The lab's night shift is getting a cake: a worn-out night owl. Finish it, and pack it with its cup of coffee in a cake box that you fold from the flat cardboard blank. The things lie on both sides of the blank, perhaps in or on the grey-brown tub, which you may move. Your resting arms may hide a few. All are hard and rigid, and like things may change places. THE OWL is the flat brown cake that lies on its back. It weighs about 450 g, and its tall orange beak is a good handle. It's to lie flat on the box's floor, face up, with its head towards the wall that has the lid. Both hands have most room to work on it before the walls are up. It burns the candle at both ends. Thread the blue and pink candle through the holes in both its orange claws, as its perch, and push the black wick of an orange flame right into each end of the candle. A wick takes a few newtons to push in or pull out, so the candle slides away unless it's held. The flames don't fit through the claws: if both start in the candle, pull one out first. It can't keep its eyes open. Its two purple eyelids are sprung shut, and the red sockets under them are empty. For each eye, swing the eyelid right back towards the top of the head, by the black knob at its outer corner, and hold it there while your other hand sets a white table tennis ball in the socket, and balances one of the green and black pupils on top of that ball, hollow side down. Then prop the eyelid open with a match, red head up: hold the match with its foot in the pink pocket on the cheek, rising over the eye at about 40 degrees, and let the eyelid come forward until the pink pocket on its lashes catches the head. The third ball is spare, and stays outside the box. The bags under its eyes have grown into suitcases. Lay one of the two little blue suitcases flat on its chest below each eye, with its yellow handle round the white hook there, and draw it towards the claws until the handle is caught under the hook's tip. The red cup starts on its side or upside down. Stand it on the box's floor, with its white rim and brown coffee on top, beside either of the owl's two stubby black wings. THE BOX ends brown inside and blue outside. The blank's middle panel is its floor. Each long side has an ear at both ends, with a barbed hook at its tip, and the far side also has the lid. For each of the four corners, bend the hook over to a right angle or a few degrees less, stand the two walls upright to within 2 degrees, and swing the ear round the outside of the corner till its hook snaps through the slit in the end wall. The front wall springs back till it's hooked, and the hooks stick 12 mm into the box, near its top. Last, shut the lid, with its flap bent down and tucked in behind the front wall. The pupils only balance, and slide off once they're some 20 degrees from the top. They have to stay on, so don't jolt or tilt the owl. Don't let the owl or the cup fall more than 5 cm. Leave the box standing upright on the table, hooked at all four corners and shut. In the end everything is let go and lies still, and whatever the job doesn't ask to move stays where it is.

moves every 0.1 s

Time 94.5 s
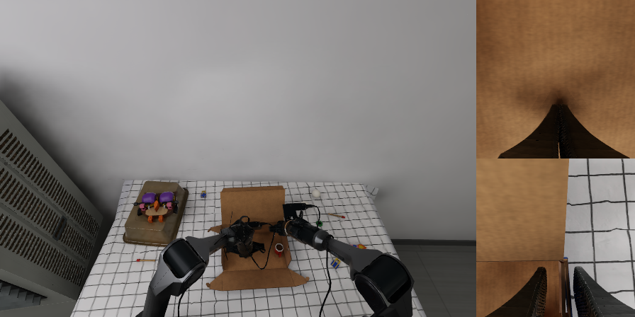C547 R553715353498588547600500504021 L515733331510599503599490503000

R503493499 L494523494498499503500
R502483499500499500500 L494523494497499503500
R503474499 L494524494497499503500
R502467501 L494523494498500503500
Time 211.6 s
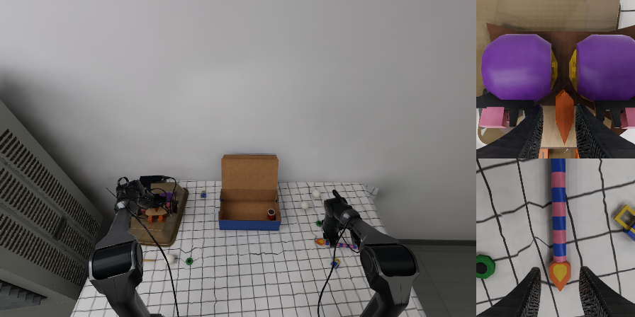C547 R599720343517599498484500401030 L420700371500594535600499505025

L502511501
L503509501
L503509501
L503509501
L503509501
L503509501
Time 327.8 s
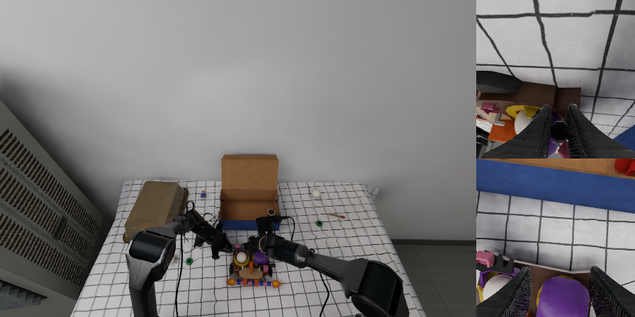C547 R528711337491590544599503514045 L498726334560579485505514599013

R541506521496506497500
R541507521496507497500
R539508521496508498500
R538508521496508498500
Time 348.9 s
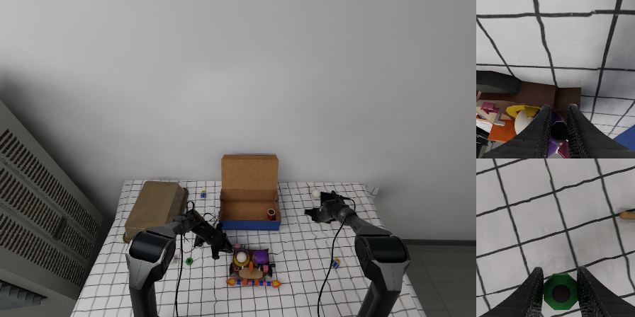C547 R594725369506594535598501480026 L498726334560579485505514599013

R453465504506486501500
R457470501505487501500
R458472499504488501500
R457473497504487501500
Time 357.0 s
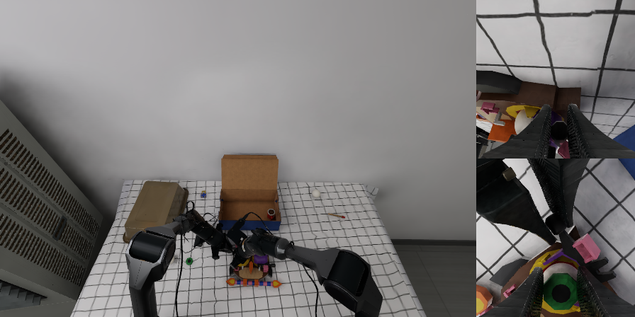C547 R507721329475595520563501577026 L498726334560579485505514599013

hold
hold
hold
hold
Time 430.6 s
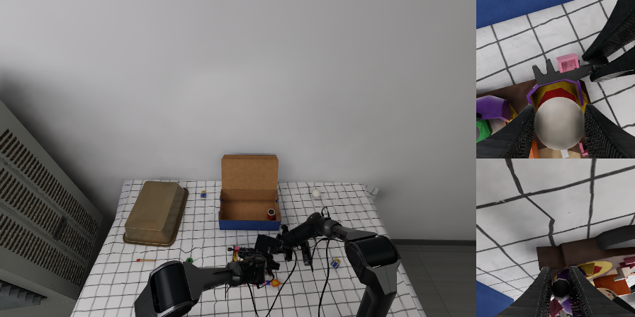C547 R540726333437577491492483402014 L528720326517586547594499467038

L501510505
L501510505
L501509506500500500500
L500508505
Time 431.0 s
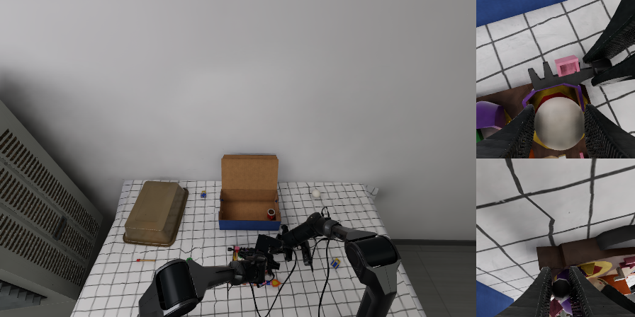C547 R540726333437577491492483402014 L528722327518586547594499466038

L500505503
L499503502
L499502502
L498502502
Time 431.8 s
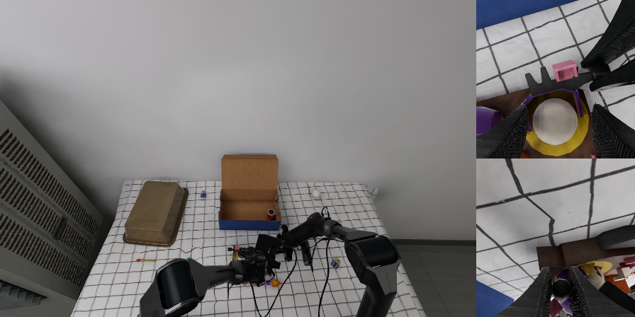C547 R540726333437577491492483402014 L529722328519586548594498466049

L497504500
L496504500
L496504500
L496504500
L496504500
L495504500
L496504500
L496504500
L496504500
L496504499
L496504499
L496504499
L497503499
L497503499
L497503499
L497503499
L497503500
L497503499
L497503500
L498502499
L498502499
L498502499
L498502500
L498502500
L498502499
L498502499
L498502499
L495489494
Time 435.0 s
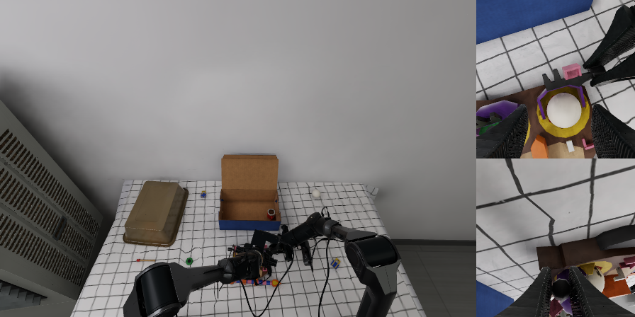C547 R540726333437577491492483402014 L524711327522586547593495464048

L455477508497500501495
L454487507496499502500
L454495506496498503500
L455498505496497503500
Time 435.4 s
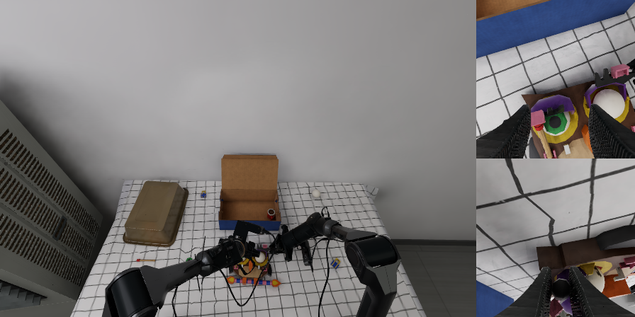C547 R540726333437577491492483402014 L509707331519588544594496467045

L455501504495496503500
L469500502496497502500
L470503500496497502500
L466505498495496502500
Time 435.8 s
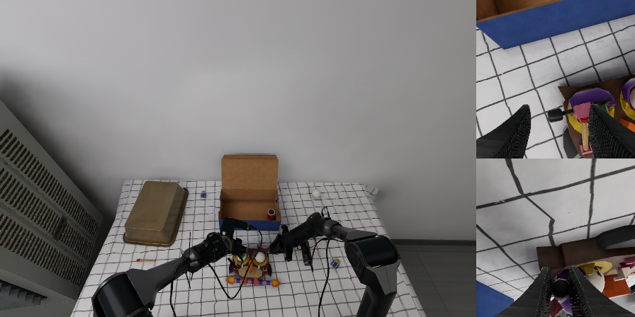C547 R540726333437577491492483402014 L497707333515590541596498471045

L459507498494495502500
L470505498496496502500
L471506495496496502500
L467508493495494501500
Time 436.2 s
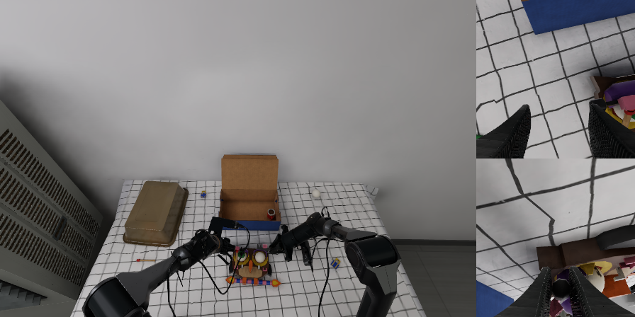C547 R540726333437577491492483402014 L486710334510592538597499476045

L459510493494493502500
L471507494495495501500
L473508491495495501500
L469509488494494500500
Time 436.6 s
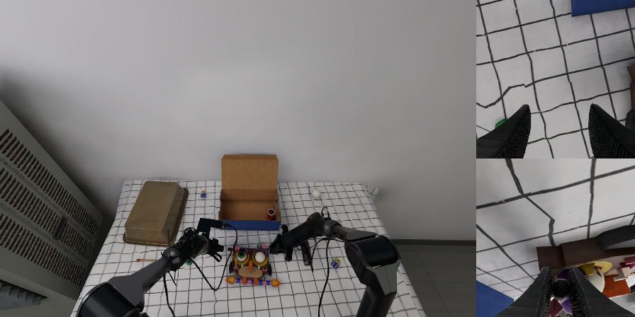C547 R540726333437577491492483402014 L475713332506594534599500484045

L465512486493493500500
L474509489494495500500
L480508489495495500500
L482506489496495500500
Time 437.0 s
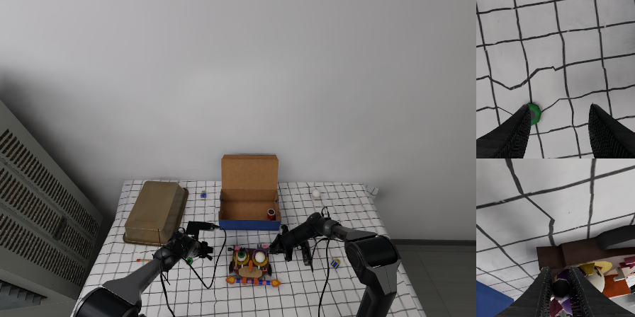C547 R540726333437577491492483402014 L466717330503596528600500491045

L483506488496496500500
L486506489496496499500
L489505490496497499500
L492503492497498499500
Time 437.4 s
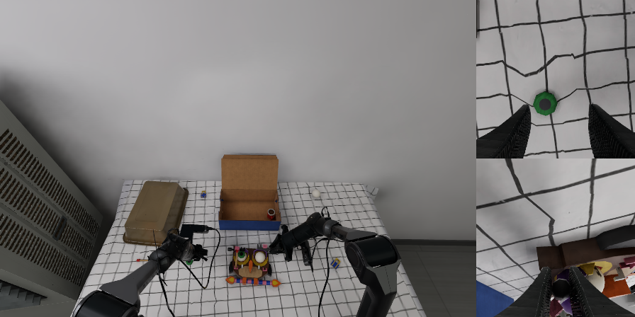C547 R540726333437577491492483402014 L461719327501597525600500495045

L493502493497498499500
L493502493497498500500
L493503492497498500500
L493503492497498499500
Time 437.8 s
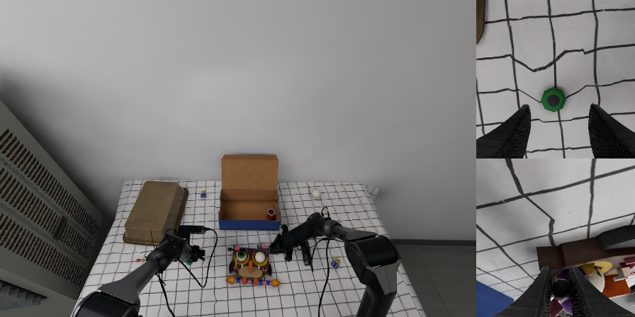C547 R540726333437577491492483402014 L458720326500597523600500497045

L496502493
L499501495
L501500496
L500499497
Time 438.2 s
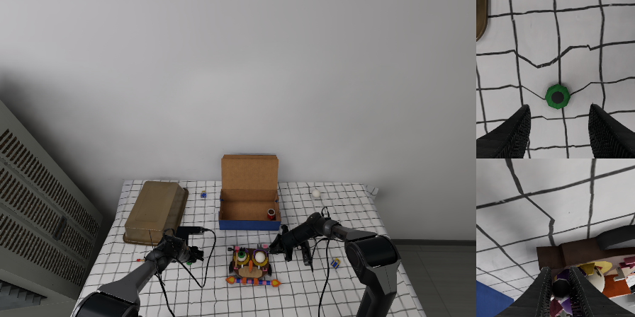C547 R540726333437577491492483402014 L457720325501598522600500498045

L500499497
L501499497
L501499497
L501499497
L501499497
L501499497
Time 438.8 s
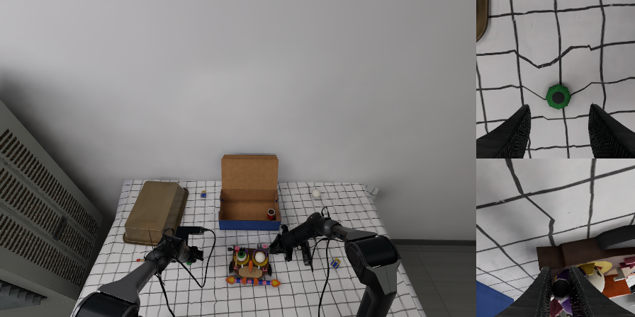C547 R540726333437577491492483402014 L457720325501598522600500498045

L501499497
L501499497
L501500498
hold
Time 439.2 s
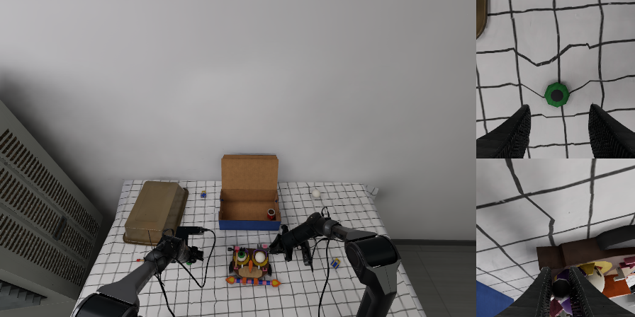C547 R540726333437577491492483402014 L457720325501598521600499498045

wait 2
L500503499500503501500
L500506500500505501500
L500508501500507500500
L500509503501508500500
L500510504501509500500
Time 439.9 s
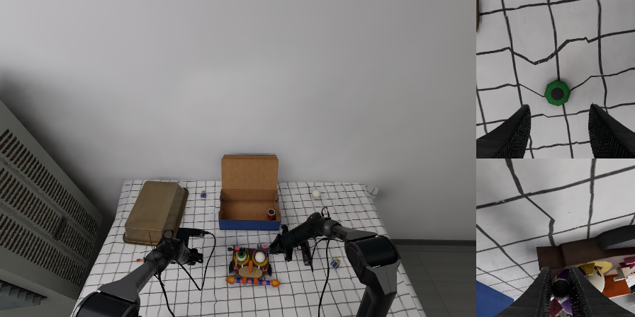C547 R540726333437577491492483402014 L457722324502598521600500490045

L500509504501508500500
L500509505501508500500
L500509505501508500500
L500509504501507500500
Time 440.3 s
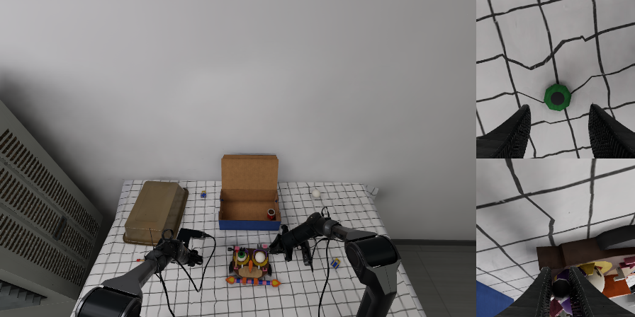C547 R540726333437577491492483402014 L457724325504598521598499481045

L500510504501508500500
L500510504501508500500
L499509504501508500500
L499509504501508500500
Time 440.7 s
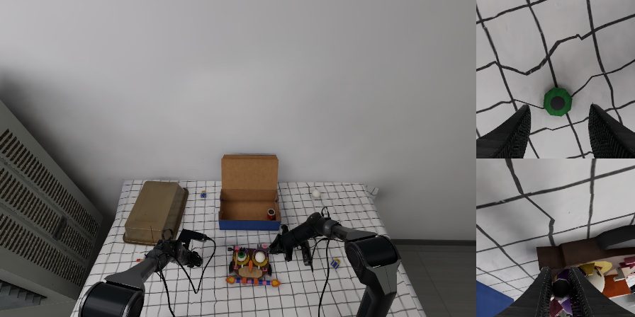C547 R540726333437577491492483402014 L457727325507598520596499473045

L499510504501508500500
L500509504500507500500
L500510504500506501500
L499510504501506501500
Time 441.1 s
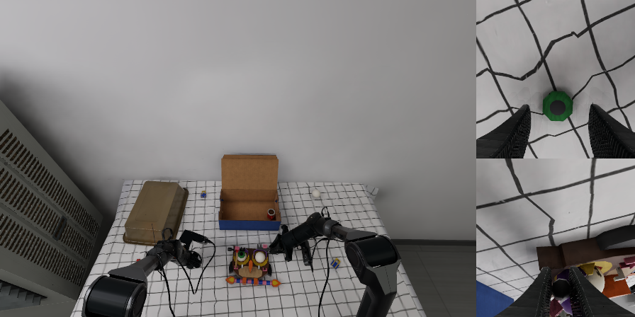C547 R540726333437577491492483402014 L457729325508598519594499465045

L499508504501505500500
L499508504501503500500
L499510503
L500511502
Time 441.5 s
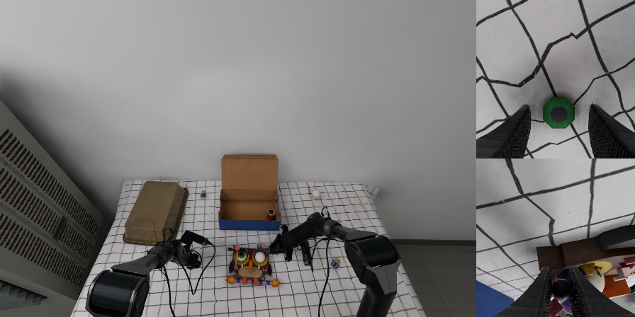C547 R540726333437577491492483402014 L457732326509598519592499461045

L500511502501501501500
L500510502
L500510502
L500508502
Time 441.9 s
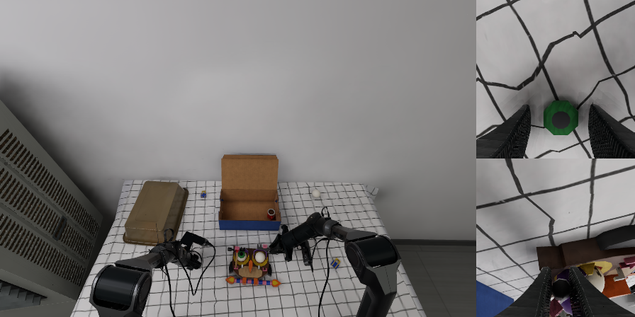C547 R540726333437577491492483402014 L457734326509598520592499461045

L500506501
L500500500
hold
hold
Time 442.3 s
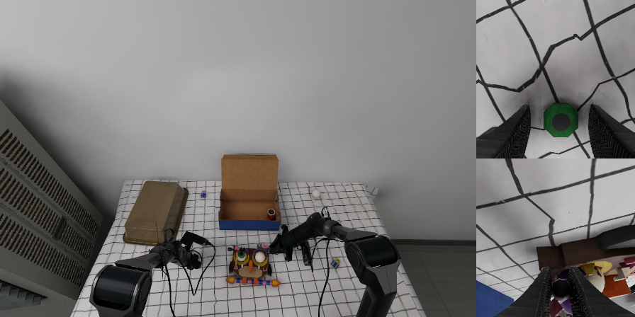C547 R540726333437577491492483402014 L457734326509598520592499462045

hold
hold
L501501500500501500495
L501501500500501500495
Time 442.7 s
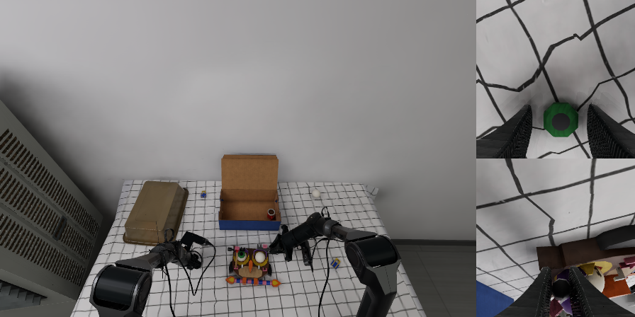C547 R540726333437577491492483402014 L457734326509598520592500462042

L500501500500501500492
L500501500500500500492
L500501500500500500492
L500501500500500500492
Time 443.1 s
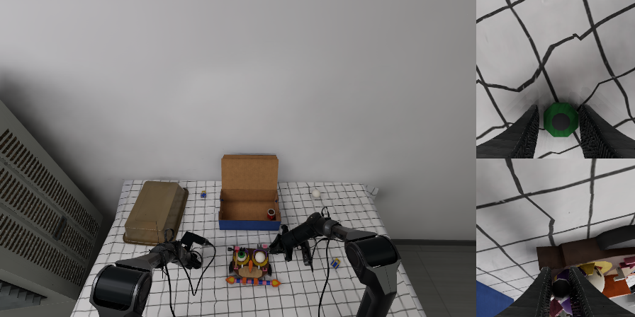C547 R540726333437577491492483402014 L457734326509598520592500462030

L500501500500500500492
L500501500500500500492
L500501500500500500492
L500501500500500500495
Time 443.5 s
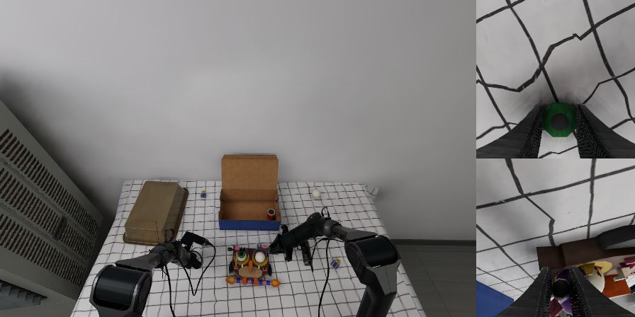C547 R540726333437577491492483402014 L457734326509598520592500462026

L500501500500501500495
L500501500500501500506
hold
hold
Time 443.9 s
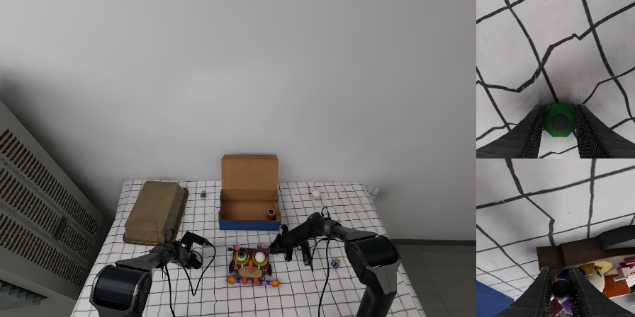C547 R540726333437577491492483402014 L457734326509598520592500461026

hold
L503488502
L505474504501501499500
L519465513503506499500
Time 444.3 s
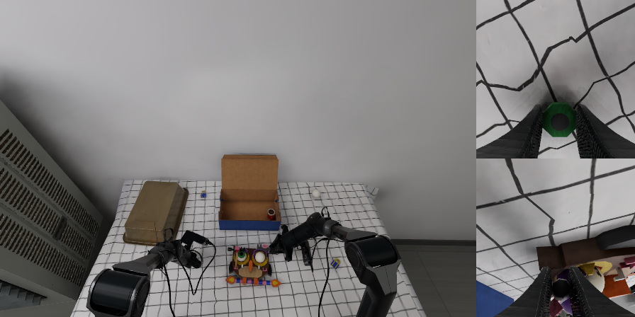C547 R540726333437577491492483402014 L458730327510597520592499460026

L531462521505513499500
L538467523506515499500
L539471521506515499500
L536475517504513498500
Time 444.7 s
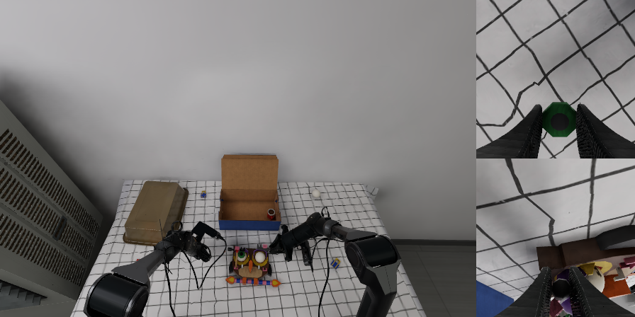C547 R540726333437577491492483402014 L470721333515596523584500445026

L536477514503513499500
L538478511503514499500
L537480509503514500500
L538482506502514500500
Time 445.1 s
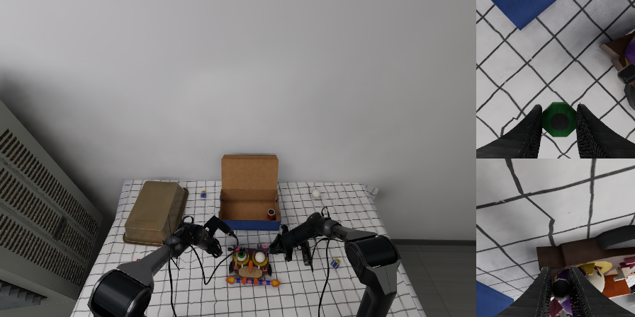C547 R540726333437577491492483402014 L483715335520595523575500434026

L540483504501515501500
L540484503501514501500
L541485500501514501500
L541487497500514501500
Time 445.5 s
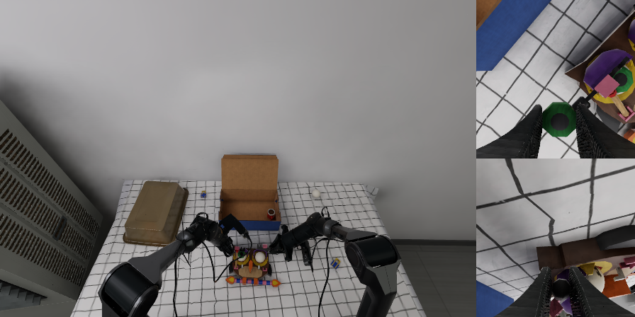C547 R540726333437577491492483402014 L496711335523595520563501422026

L540488496500514501500
L540491494499514502500
L541492491499514502500
L539494490499514502500
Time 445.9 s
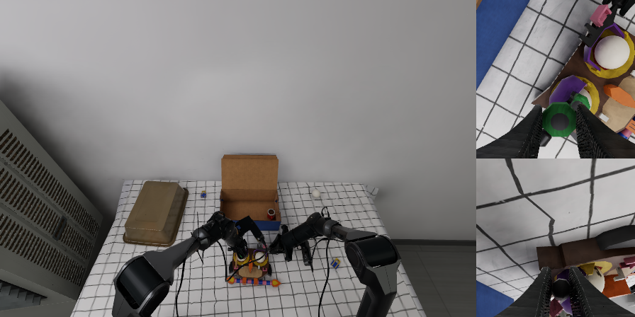C547 R540726333437577491492483402014 L509709332525596514550500413026

L539496487499514503500
L538498486499513503500
L535499486499513503500
L524498490499509503500
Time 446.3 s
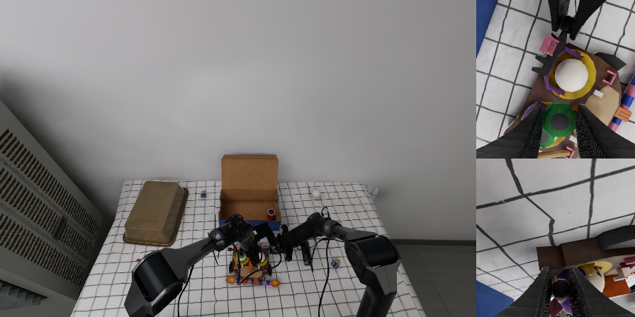C547 R540726333437577491492483402014 L521710327523597508537499407026

L518502494499507502500
L515506496500505502500
L515507497500505502500
L513505498500504502500
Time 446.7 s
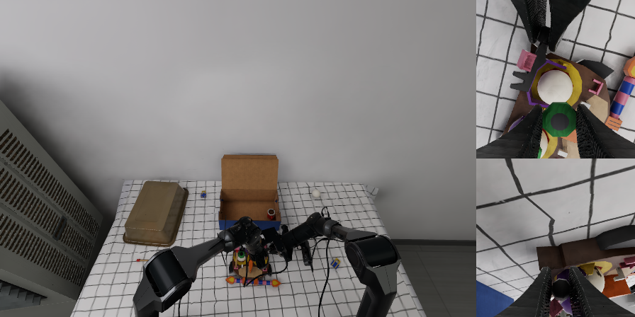C547 R540726333437577491492483402014 L526714325521598505532498405026

L509504501501503501500
L505503503
L503504504
L503504505
